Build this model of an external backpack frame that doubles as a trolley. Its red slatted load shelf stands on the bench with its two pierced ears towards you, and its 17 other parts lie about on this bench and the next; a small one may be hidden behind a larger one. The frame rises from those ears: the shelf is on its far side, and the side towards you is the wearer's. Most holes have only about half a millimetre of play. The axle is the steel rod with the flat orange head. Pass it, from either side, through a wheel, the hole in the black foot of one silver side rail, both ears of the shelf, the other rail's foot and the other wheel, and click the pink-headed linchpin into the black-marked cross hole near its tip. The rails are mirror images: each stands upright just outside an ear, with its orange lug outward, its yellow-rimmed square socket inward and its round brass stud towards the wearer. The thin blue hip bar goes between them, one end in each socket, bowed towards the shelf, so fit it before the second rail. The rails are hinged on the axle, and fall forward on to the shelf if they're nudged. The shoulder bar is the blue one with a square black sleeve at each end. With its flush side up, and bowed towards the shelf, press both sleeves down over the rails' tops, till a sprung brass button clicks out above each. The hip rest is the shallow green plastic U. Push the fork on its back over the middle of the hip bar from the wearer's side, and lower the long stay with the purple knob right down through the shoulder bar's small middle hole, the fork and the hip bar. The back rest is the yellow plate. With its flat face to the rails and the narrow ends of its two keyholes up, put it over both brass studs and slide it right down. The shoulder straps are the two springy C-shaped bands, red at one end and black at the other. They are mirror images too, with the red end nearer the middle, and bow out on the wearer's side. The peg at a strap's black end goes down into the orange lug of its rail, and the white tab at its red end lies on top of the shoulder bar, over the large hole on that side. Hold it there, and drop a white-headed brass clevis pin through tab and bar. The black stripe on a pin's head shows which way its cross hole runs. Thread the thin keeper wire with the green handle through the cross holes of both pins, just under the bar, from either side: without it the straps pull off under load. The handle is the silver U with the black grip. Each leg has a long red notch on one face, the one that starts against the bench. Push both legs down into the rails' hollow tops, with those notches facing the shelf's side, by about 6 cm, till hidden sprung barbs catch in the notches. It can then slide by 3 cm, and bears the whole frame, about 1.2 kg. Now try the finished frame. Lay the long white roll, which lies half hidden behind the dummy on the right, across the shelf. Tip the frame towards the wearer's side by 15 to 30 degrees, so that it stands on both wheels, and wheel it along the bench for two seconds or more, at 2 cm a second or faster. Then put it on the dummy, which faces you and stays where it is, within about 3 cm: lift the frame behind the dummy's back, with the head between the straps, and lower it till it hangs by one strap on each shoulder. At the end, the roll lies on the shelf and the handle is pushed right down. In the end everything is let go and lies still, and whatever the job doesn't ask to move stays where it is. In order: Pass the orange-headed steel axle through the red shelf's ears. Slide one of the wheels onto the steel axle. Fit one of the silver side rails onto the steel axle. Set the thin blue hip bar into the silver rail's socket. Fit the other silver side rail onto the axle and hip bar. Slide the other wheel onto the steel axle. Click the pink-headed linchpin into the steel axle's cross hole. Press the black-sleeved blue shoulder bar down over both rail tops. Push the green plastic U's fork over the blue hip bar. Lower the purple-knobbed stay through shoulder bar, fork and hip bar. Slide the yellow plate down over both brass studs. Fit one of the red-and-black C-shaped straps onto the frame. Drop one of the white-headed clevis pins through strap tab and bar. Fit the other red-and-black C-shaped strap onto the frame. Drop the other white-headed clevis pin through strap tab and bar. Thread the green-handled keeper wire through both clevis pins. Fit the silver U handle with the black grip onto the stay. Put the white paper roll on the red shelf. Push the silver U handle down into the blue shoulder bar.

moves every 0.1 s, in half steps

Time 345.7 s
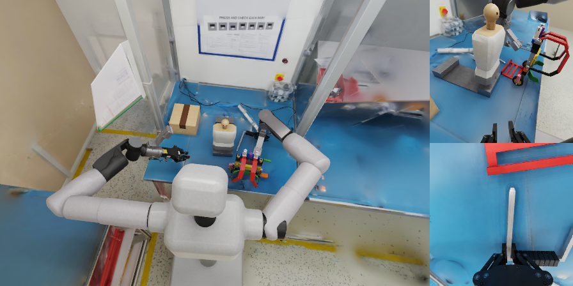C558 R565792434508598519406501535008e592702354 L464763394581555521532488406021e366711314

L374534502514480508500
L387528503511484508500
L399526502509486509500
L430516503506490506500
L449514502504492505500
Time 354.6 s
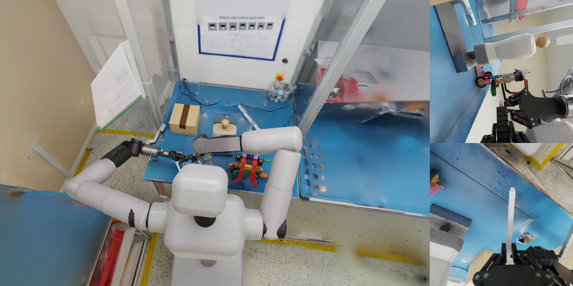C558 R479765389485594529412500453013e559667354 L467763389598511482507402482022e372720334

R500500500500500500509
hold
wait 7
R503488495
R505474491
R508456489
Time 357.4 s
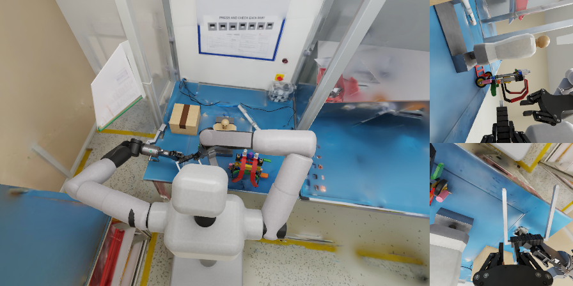C558 R482751384478595521409488459019e570665348 L467762389598511482507402482022e372720334

R515466497467524537500e583546497
R521458500461528543500e596558491
R527448505458532548500e602568480
R539440512457534554500e605576466
R552434521458536557500e605582452
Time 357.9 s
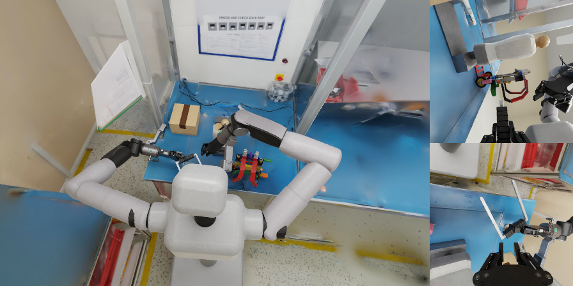C558 R489738383443582498418443495019e593680343 L467762389598511482507402482022e372720334

R564430528459538560500e597586439
R577430535461538559500e586584428
R590434540467538557500e575578420
R599440540474538552500e562570415
R603446537479536548500e549560413
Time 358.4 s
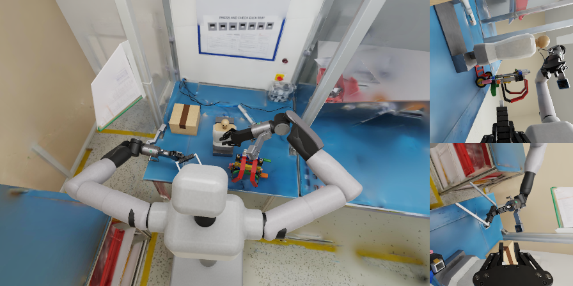C558 R509721390411545502459416536019e612699325 L467762389598511482507402482022e372720334

R599452531482532542500e537548420
R590464526486528534500e524536431
R572476518491520525500e515526447
R544486510496512516500e508514468
R519494506499506506500e503506486
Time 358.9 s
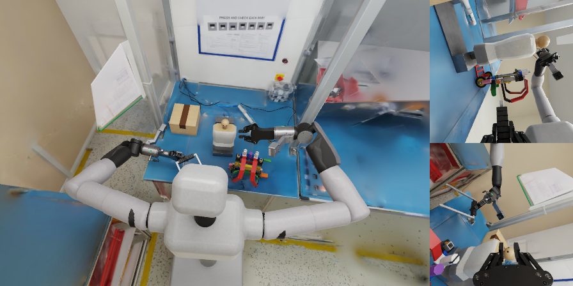C558 R525714394404524514486414548019e618706312 L467762389598511482507402482022e372720334

R505498503
hold
hold
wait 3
R504500502496502503500e501502498
R513508500488506509500e503510486
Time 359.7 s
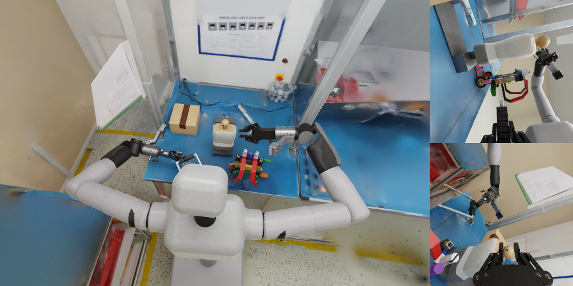C558 R526714395404522516489414550019e618707310 L467762389598511482507402482022e372720334

R528520499478512520500e505518471
R546536500468518530500e507524454
R564548500460524535500e506524439
R581558498454532539500e503516427
R597566498450538541500e500504416
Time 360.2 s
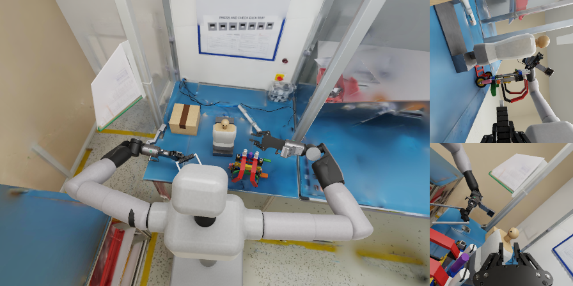C558 R541722395406499533526436573019e619711297 L467762389598511482507402482022e372720334

R610576494448542538500e495490413
R619584489447546535500e489472415
R626586482450550530500e484456421
R626588473451548523500e479444430
R621578465456546519500e478438445
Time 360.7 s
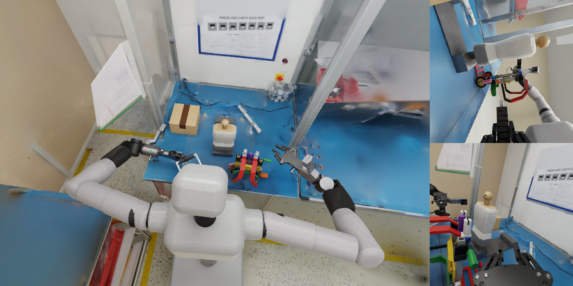C558 R572740392429496570569482570019e616703278 L467762389598511482507402482022e372720334

R609566463463542514500e477436458
R590556464468534508500e479442472
R566542470478524504500e484454484
R540524481486514501500e489470492
R515510490493506501500e495486497
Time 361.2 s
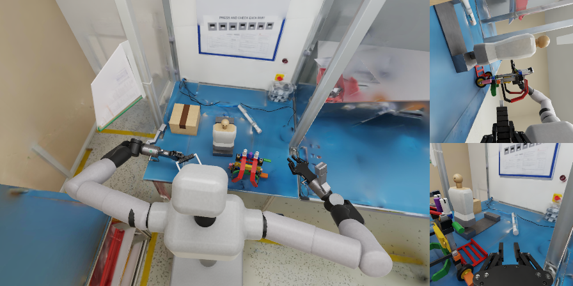C558 R589750386446509584584500554019e612692272 L467762389598511482507402482022e372720334

hold
hold
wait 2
L507490499504502500490
L516480500509506500490
L533456502520512502490
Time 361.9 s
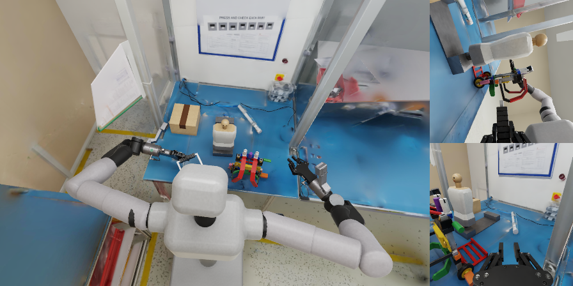C558 R590750385447509584585500553019e611691272 L469760389597512480507403477022e372720336

L546440502525516500490
L566414499535520498490
L576404498542522502490
L580392495546524502490
L581390494547524501490
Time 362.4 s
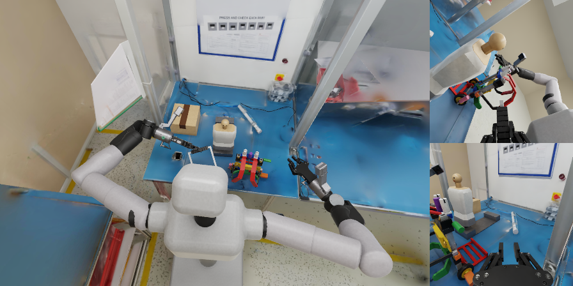C558 R590750385447509584585500553019e611691272 L484741389593521469502414449022e376717343

L582390492547522501490e536450556
L581390489547522501490e543440555
L580392486549520502490
L580396486549518502490
L587414481546516500490
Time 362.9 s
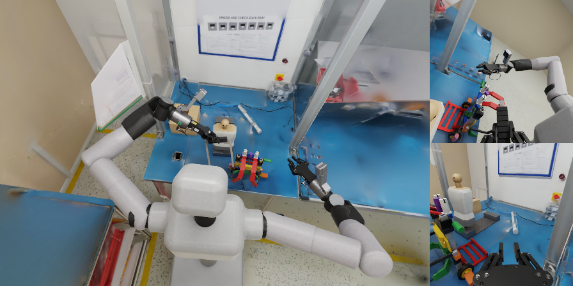C558 R590750385447509584585500553019e611691272 L507712385586537465490445417022e389703358

L594432478543514500490
L607454471546516502490e571438541
L619462469553516503490e584432538
L607476474553512508490
L595480481552510510490
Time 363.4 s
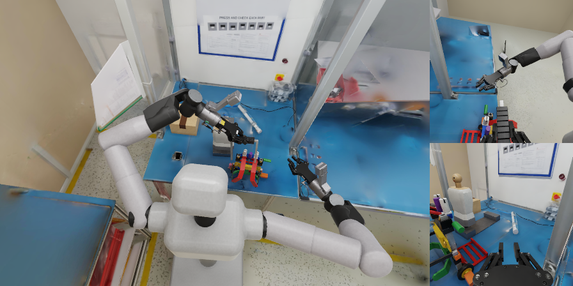C558 R590750385447509584585500553019e611691272 L533703379580554475480484403022e406689367

L569480490544508508490
L552482492535506507490
L525500500519500503490
L508518502506500501490
L498524504
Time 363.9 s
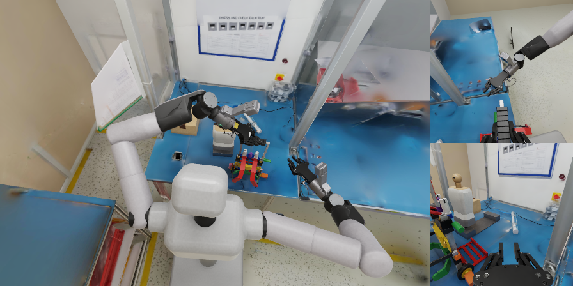C558 R590750385447509584585500553019e611691272 L542703378577562484477503403022e415682368

L498522504
L498512504
L498506504
L499500506
L500500504
L500500504
L500500504
L500500504
L500500504
L500500504
hold
L499506506502498501490
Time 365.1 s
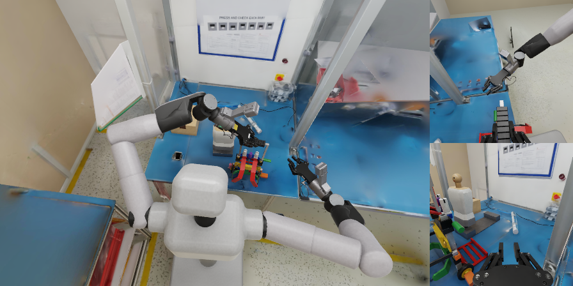C558 R590750385447509584585500553019e611691272 L542705378577562484477503403022e415684369

L499512506503496504490
L498510504
L499506497
hold
hold
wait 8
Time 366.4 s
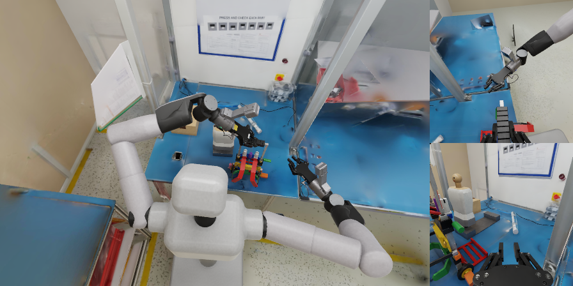C558 R590750385447509584585500553019e611691272 L542707379576563486479504402022e415684369

L498504499
L498510499
L500512500
L501512503
L499508502
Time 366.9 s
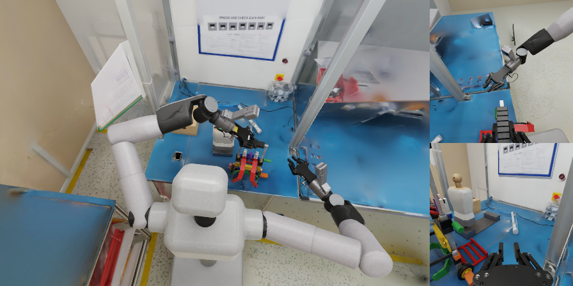C558 R590750385447509584585500553019e611691272 L542709378576563486479504402022e414684369

L499504502
hold
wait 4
L499510502
L499522502
L499530502
